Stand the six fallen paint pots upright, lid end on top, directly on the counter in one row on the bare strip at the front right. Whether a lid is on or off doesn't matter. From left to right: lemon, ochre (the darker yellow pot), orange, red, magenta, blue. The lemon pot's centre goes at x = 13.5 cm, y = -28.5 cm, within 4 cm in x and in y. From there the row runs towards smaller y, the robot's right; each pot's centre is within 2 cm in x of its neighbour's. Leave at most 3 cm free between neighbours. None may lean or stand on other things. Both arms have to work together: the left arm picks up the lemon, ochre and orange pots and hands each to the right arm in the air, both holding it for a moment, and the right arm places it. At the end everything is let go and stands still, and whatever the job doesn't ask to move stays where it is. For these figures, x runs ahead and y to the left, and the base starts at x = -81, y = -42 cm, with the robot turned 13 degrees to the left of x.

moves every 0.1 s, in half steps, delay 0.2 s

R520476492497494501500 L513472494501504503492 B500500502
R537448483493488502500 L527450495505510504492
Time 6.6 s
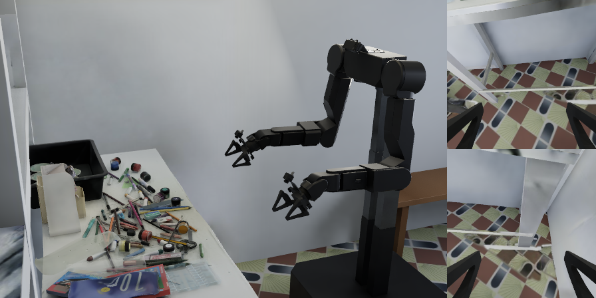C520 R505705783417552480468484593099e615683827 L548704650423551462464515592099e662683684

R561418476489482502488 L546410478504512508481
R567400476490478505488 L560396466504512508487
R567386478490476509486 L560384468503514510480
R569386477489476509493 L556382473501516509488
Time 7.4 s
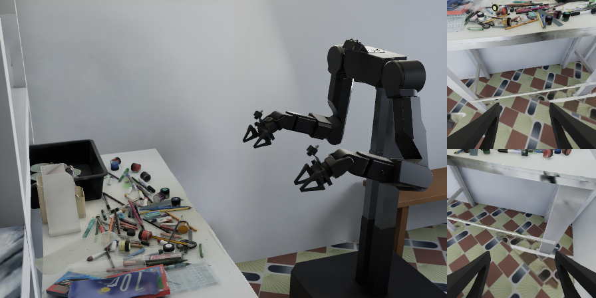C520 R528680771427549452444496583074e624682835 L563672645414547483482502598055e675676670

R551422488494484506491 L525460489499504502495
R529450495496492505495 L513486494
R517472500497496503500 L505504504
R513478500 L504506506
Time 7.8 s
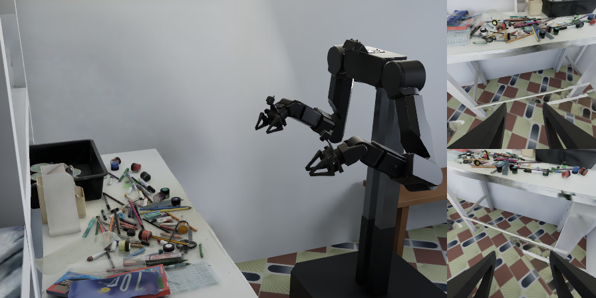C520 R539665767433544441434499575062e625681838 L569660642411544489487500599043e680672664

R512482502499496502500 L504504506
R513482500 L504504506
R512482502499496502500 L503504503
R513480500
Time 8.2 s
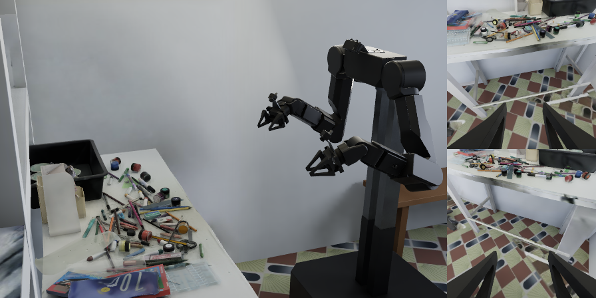C520 R541662766434543438432500573060e625680838 L569660642411545489487501599043e681672664

R509486503
R505490504
R503494503
R503494503
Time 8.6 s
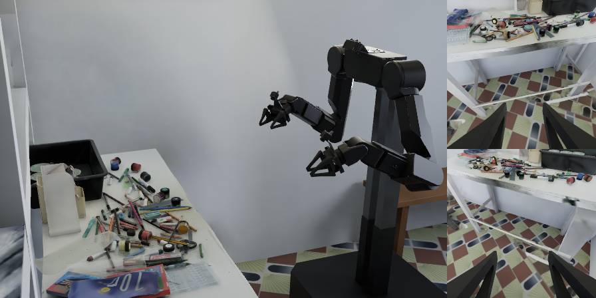C520 R543660765435542437431500572060e625680839 L569660642411545489488501599043e681672664

R503494503
R503494503
R503496503
hold
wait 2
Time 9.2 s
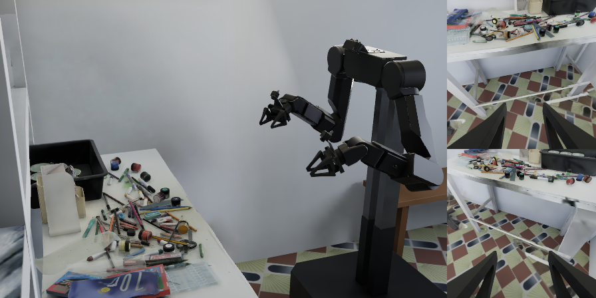C520 R543659766435542437430499572060e625680839 L569660642411545489487501599043e681672664

hold
B505499500
B510498500
B514497500
B518496500
B519495500
B520495500
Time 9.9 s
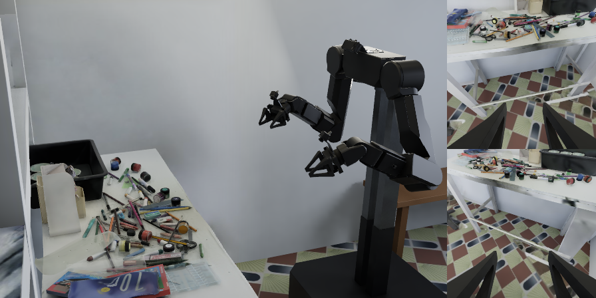C520 R542659765435542437430500572060e624680839 L568660642412545489487501599043e679672664

B520494500
B520494500
B520494500
B520495500
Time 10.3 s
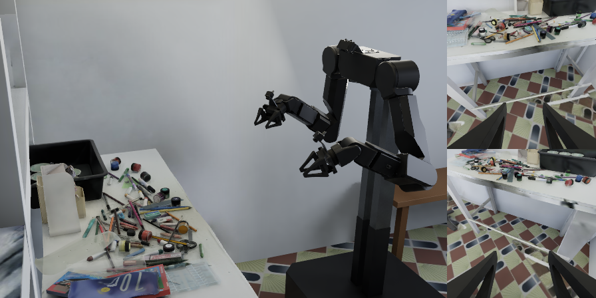C520 R537659765435542437431499572060e619680839 L563660641412545489487501599043e675672663

B520495500
B520495500
B520495500
B520495500
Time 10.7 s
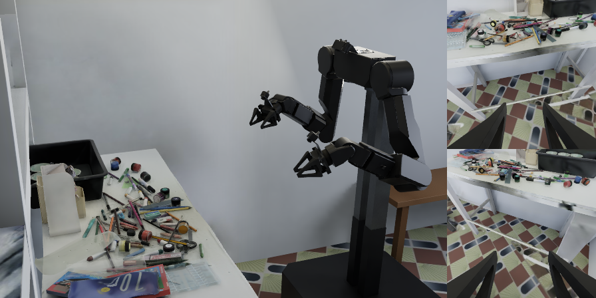C520 R532659765435542437431499572060e614680838 L558660641412545489487501599043e670672663

B520495500
B519494500
B519494500
B519494500
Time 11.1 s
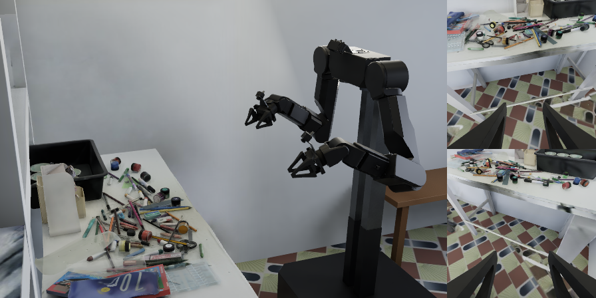C520 R527659764435542437431499572060e609680838 L553660640412545489487501599043e665672662

B520495500
B520495500
B520495500
B520495500
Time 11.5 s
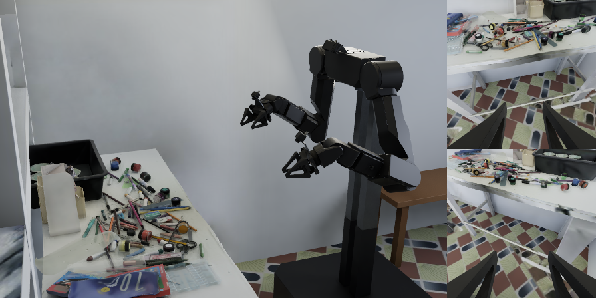C520 R521659764435542437431499572060e604680837 L548660640412545489487501599043e659672662

B520495500
B520494500
B520494500
B520494500
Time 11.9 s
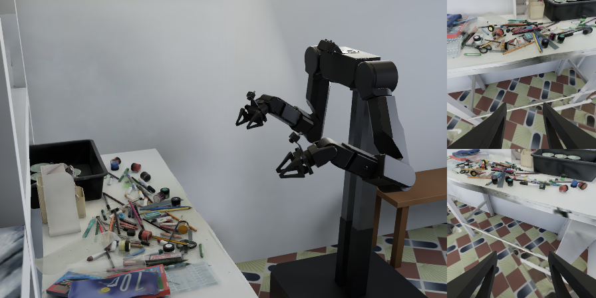C520 R517659763435542437431499572060e599680837 L543660639412545489487501599043e654672661

B520495500
B520495500
B519495500
B519495500
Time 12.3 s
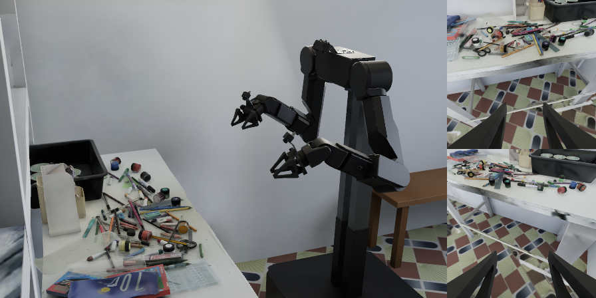C520 R512659763435542437431499572060e594680836 L538660639412545489487501599043e650672661

B519494500
B520494500
B520494500
B520495500
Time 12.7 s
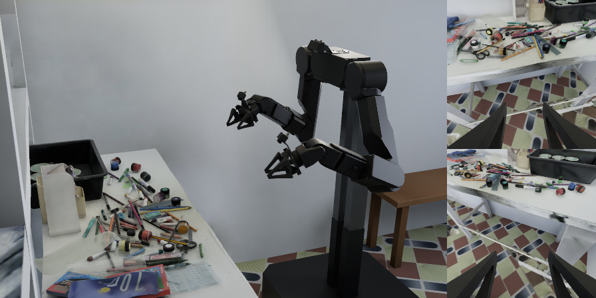C520 R507659762435542437431499572060e590680836 L534660638412545489487501599043e645672661

B520495500
B520495500
B520495500
B520495500
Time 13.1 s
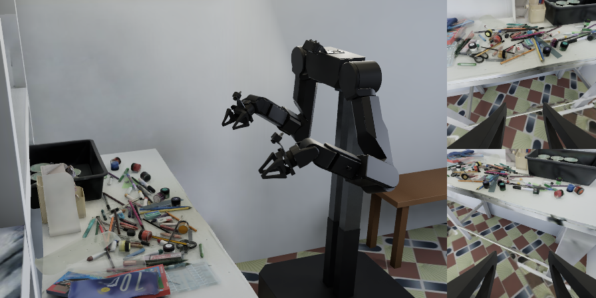C520 R502659762435542437431499572060e585680835 L529660638412545489487501599043e640672660

B520495500
B520494500
B519494500
B519494500
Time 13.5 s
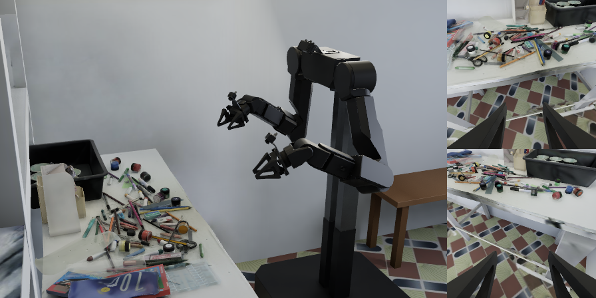C520 R498659761435542437431499572060e580680835 L524660637412545489487501599043e636672660

B519495500
B520495500
B520495500
B520495500
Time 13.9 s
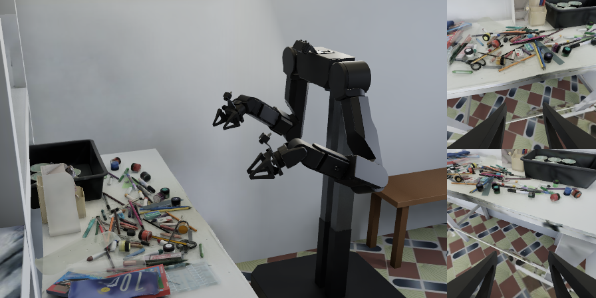C520 R493659761435542437431499572060e575680835 L519660637412545489487501599043e631672659

B520494500
B520494500
B520494500
B520495500
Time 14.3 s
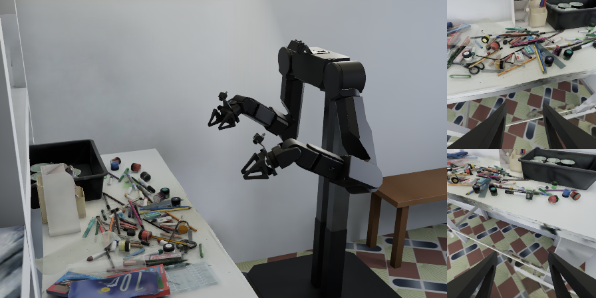C520 R487659760435542437431499572060e569680834 L514660637412545489487501599043e625672659

B520495500
B520495500
B520495500
B520494500
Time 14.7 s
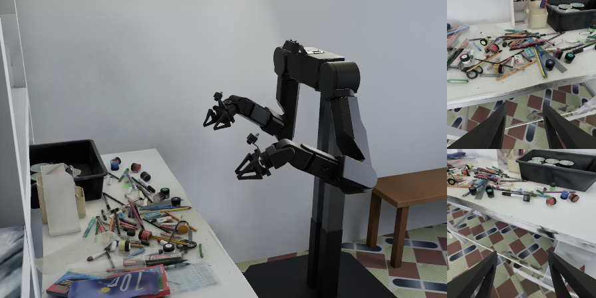C520 R482659760435542437431499572060e565680834 L509660636412545489487501599043e620672658

B520494500
B520494500
B519495500
B519495500
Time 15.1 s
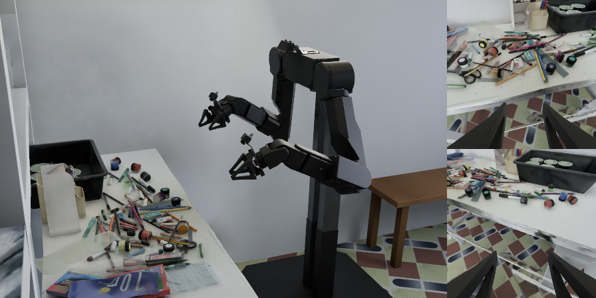C520 R478659760435542437431499572060e560680833 L504660636412545489487501599043e616672658

B519495500
B520495500
B520495500
B520495500
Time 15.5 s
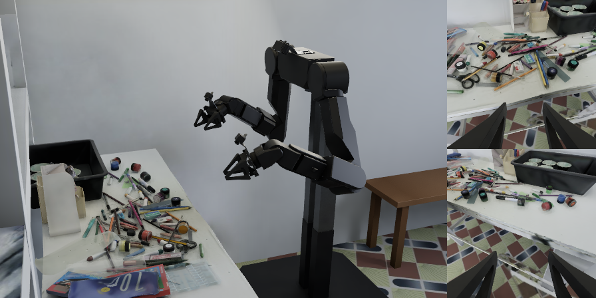C520 R473659759435542437431499572060e555680833 L499660635412545489487501599043e611672657

B520494500
B520494500
B520494500
B520495500
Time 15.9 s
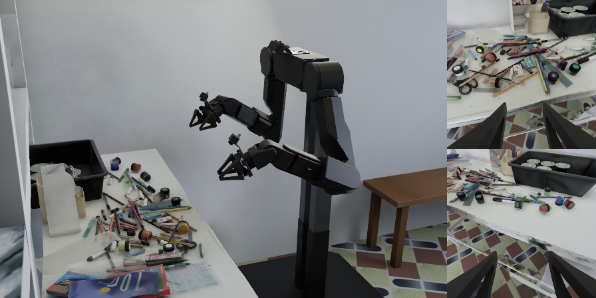C520 R468659759435542437431499572060e551680832 L495660635412545489487501599043e606672657

B520495500
B520495500
B520495500
B519494500
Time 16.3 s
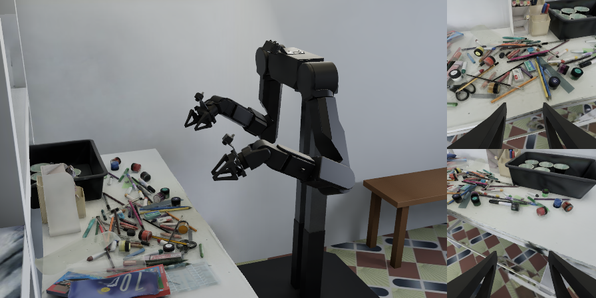C520 R463659758435542437431499572060e545680832 L489660634412545489487501599043e601672656

B519494500
B519494500
B520495500
B520495500
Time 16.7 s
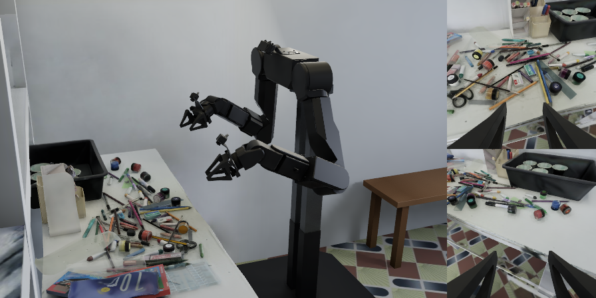C520 R459659758435542437431499572060e541680831 L485660634412545489487501599043e597672656

B520495500
B520495500
B520495500
B520495500
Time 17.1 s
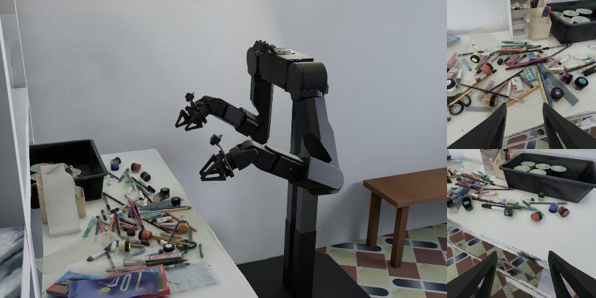C520 R454659757435542437431499572060e536680831 L480660633412545489487501599043e592672655

B520494500
B520494500
B520494500
B520495500
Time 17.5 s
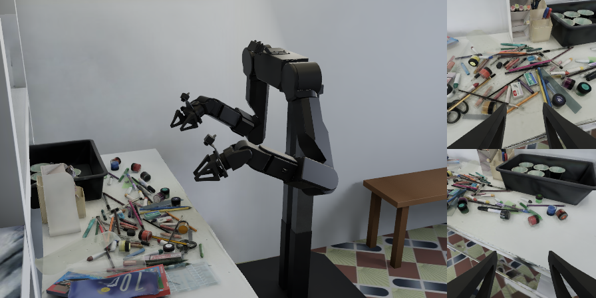C520 R448659757435542437431499572060e530680830 L474660633412545489487501599043e586672655

B520495500
B519495500
B519495500
B519494500
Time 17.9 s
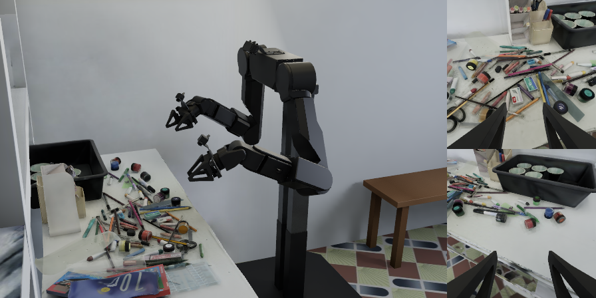C520 R444659756435542437431500572060e526680830 L470660632412545489487501599043e582672655

B520494500
B520494500
B520495500
B520495500
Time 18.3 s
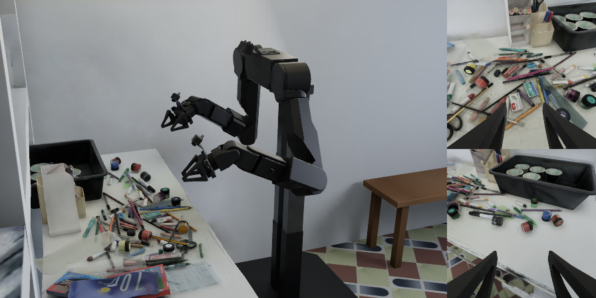C520 R439659756435542437431500572060e521680830 L465660632412545489487501599043e577672654

B520495500
B520495500
B520495500
B520495500
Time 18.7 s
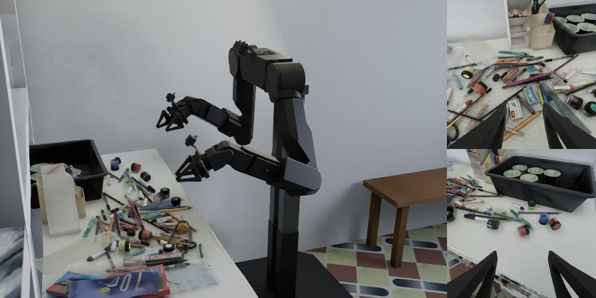C520 R434659755435542437431500572060e516680829 L460660631412545489487501599043e572672654

B520494500
B520494500
B520494500
B519495500
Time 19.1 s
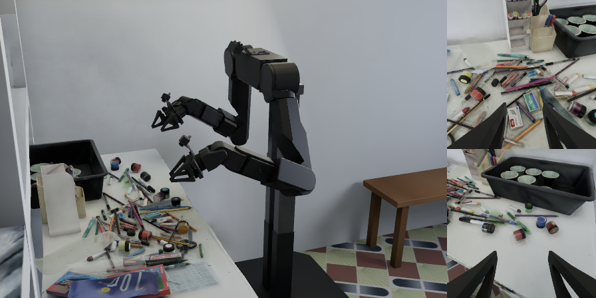C520 R429659755435542437431500572060e511680828 L455660631412545489487501599043e567672653

B519495500
B519495500
B520495500
B520494500
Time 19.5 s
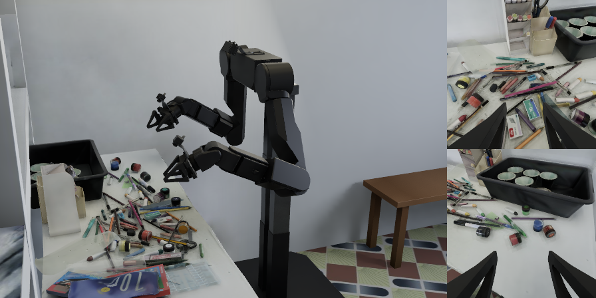C520 R424659754435542437431500572060e506680828 L450660631412545489487501599043e562672653

B520494500
B520494500
B515496500
B510497500
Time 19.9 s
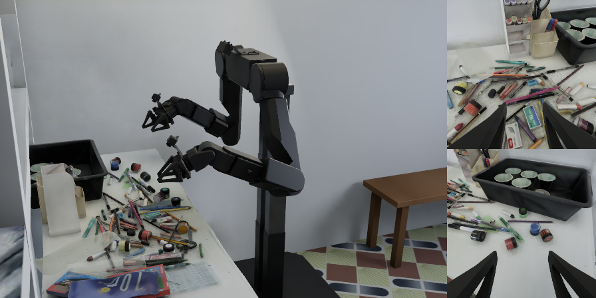C520 R420659754435542437431500572060e502680828 L446660630412545489487501599043e558672652

B505498500
hold
hold
hold
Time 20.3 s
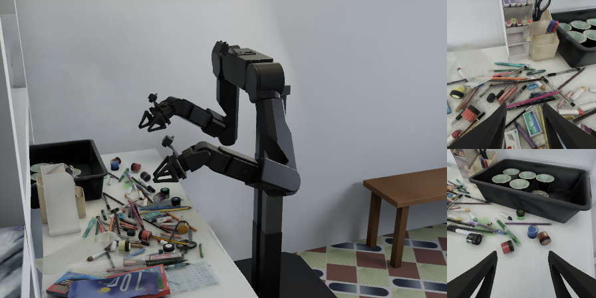C520 R417659754435542437431500572060e499680827 L443660630412545489487501599043e554672652

L488504479501498496505
L476512458504496495505
L465516435508484488500
L466524427513476479500
L465518437513470481500
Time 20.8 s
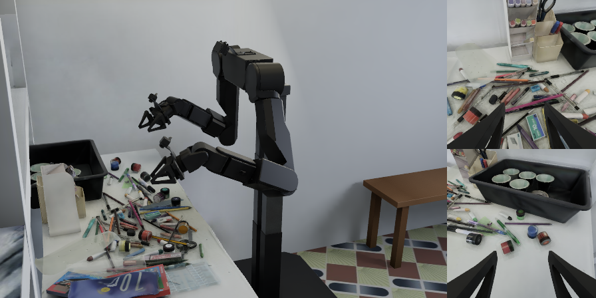C520 R417659754435542437431500572060e499680827 L441661626413547487484499599046e551672651

L468518445512468485500
L471520462513468487500
L473524468513468487500
L472518471514468490500
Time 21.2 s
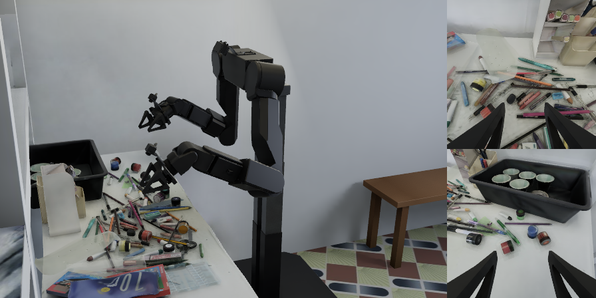C520 R417659754435542437431500572060e499680827 L435664612425559470459495591046e537672649

L474516470512466489500
L475516474511466491500
L476516477510466491500
L477518480510468491500
